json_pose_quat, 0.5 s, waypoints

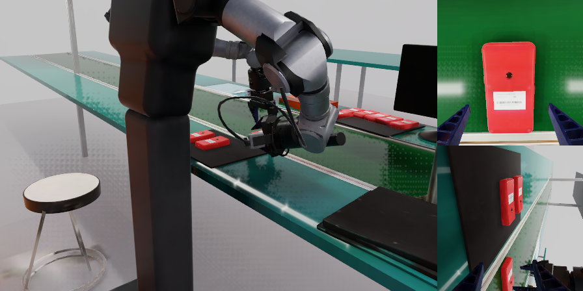R 220 -143 101, 3 94 -34, 0 34 94, 50. L 476 76 51, 22 -1 -97, -4 -100 0, 85. Camera -602 -1015 474, 58 75 -32, 79 -61 0
{"right": {"position": [0.220, -0.143, 0.101], "rotation": [0.013, 0.011, 0.820, 0.573], "gripper": 0.050}, "left": {"position": [0.476, 0.076, 0.051], "rotation": [0.001, 0.993, -0.019, 0.112], "gripper": 0.085}}

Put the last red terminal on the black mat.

{"right": {"rotation": [0.012, 0.010, 0.820, 0.572]}, "left": {"position": [0.486, 0.074, 0.017], "rotation": [0.001, 0.994, -0.017, 0.112]}}
